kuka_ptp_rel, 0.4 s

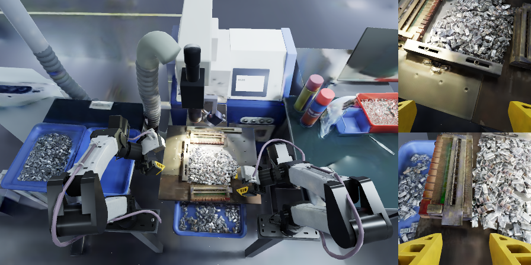R joints 13 69 17 -23 -51 -78, 138 -114 46, -1 79 -61, 99 9 10, 40. L joints 6 67 37 -51 47 75, 203 182 114, 19 -71 -68, -96 -29 3, 78. Camera -187 22 871, 55 2 -83, 4 -100 0

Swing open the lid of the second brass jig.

R: PTP_REL {A1 6.77, A2 3.85, A3 -2.90, A4 13.84, A5 2.31, A6 9.41}
R: GRIP(41.5)
L: PTP_REL {A1 8.59, A2 9.93, A3 16.81, A4 -5.35, A5 -2.04, A6 -2.09}
